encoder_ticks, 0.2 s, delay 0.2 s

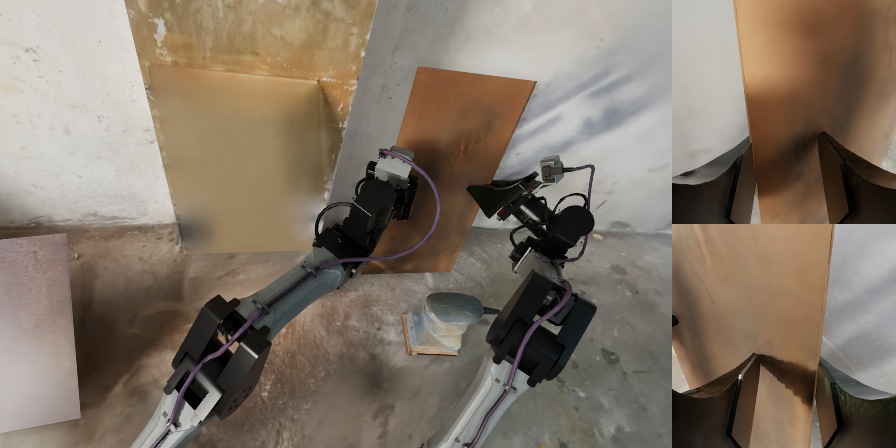R joints -42 137 104 63 -74 40, 523 -471 240, 82 56 13, 58 -79 -20, 42. L joints -47 146 131 17 -12 -6, 522 -284 246, 82 -57 4, -57 -81 12, 46. Camera 3 0 784, 60 -20 -78, -13 -98 15
1573,3612,3232,2762,1202,2505,42,1513,3706,3540,2241,1906,1977,46

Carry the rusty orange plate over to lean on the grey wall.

1601,3635,3256,2617,1231,2456,0,1511,3753,3617,2189,1886,1979,0
